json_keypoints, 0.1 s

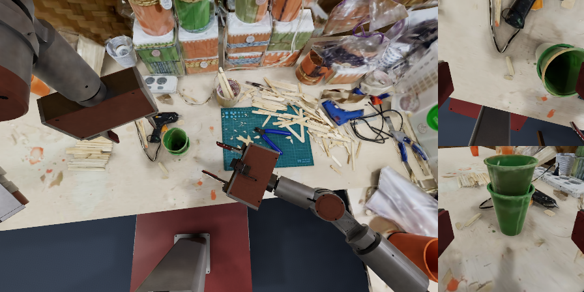R 363 -112 104, 43 87 -24, 89 -45 0, 82. L 415 74 200, -1 0 -100, 39 -92 0, 84. Camera 259 -109 609, 27 -3 -96, -2 -100 3
{"right": {"points": [311.2, -216.0, 132.6, 317.9, -89.0, 104.4, 408.8, -134.5, 104.1]}, "left": {"points": [415.4, 73.8, 319.8, 434.9, 26.2, 199.7, 394.7, 121.7, 200.0]}}

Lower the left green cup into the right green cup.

{"done": true}
